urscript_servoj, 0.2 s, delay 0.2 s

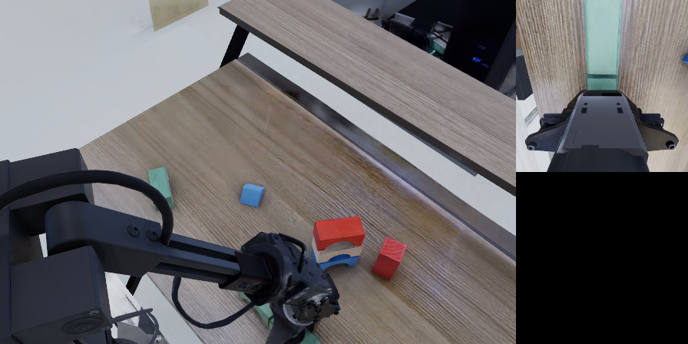R joints -25 3 49 0 40 -113, 196 -86 23, 0 0 -100, 100 -3 0, 30. Camera 38 -180 589, 43 43 -79, 71 -70 0
servoj([-0.4438, 0.0475, 0.8568, -0.0055, 0.6905, -1.9715])
rq_move(120)

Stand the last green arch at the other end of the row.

rq_move(0)
